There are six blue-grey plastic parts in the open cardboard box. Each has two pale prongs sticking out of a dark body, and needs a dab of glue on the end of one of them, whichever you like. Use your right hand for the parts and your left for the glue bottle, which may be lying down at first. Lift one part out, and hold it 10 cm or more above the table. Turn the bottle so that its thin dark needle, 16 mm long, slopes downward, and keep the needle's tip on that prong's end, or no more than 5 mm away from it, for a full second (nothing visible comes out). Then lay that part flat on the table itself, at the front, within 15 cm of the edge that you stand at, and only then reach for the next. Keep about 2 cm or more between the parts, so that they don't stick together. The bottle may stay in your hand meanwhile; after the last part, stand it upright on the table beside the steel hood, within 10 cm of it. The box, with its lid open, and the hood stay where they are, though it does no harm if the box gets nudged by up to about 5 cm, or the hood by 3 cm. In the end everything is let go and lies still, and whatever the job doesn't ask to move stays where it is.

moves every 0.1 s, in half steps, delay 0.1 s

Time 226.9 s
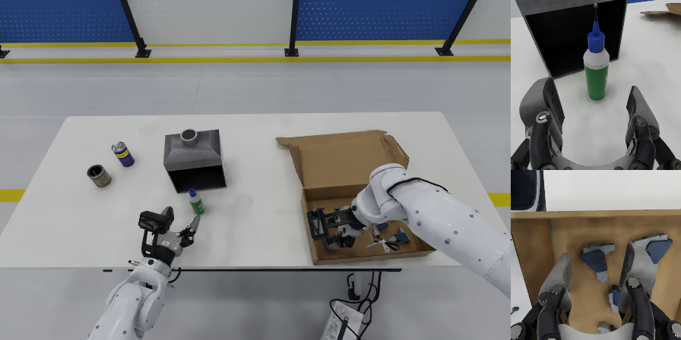C555 R546685322462592495489501599056e609605260 L451670339530514594595499469072e423638203

R510504502502492492500
hold
hold
hold
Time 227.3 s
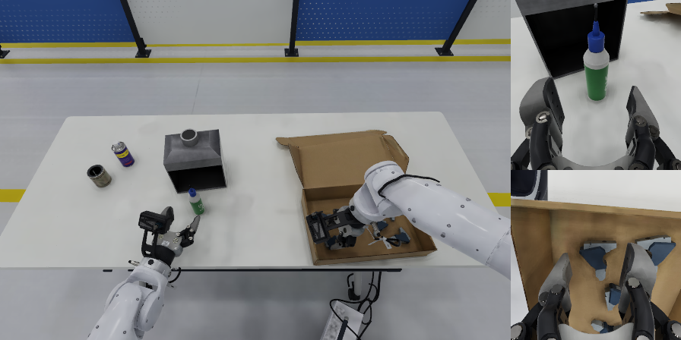C555 R547686323466594494483501599056e609598265 L451670339530514594595499469072e423638203

hold
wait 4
R500504500 L502500505
R500506500 L504500511
R500508500 L505500513
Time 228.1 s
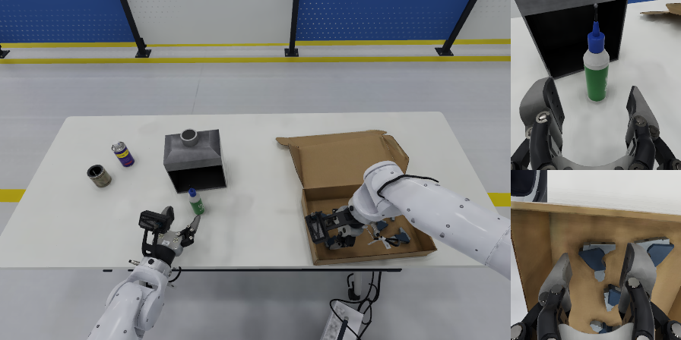C555 R547686323466594494483500598056e609598265 L451670339530514594595499469072e423638204

R500510500e497480512 L505500513
R500510500499502502500e495474515 L504502515
R506508501 L504502515
R506508501 L504502511
